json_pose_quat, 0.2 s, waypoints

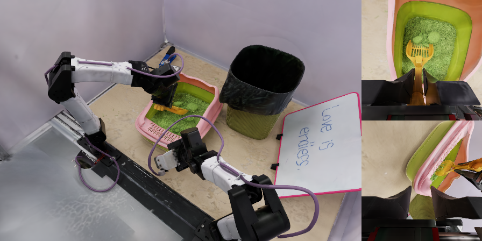R 185 -13 96, 28 66 -70, 28 64 71, 52. L 282 158 137, 60 9 -79, 22 -97 6, 24. Camera -272 -337 938, 50 39 -78, 61 -79 0
{"right": {"position": [0.185, -0.013, 0.096], "rotation": [0.078, 0.187, 0.903, 0.379], "gripper": 0.052}, "left": {"position": [0.282, 0.158, 0.137], "rotation": [0.008, -0.940, -0.114, -0.322], "gripper": 0.024}}

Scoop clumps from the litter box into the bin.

{"right": {"rotation": [0.081, 0.188, 0.902, 0.379], "gripper": 0.046}, "left": {"position": [0.293, 0.162, 0.130], "rotation": [0.018, -0.936, -0.116, -0.331], "gripper": 0.000}}
